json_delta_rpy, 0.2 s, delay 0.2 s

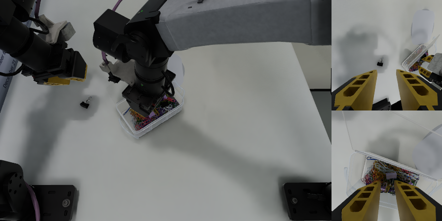R 214 68 45, 5 10 -99, 84 -54 -1, 26. L 254 234 89, 12 -34 -93, -5 -94 34, 38. Camera -60 30 513, 48 -1 -88, -1 -100 0

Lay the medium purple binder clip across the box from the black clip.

{"right": {"position": {"x": 0.4, "y": -0.5, "z": 0.1}, "rotation": {"roll": -0.2, "pitch": -0.2, "yaw": -0.1}, "grip": 0.28}, "left": {"grip": 0.41}}
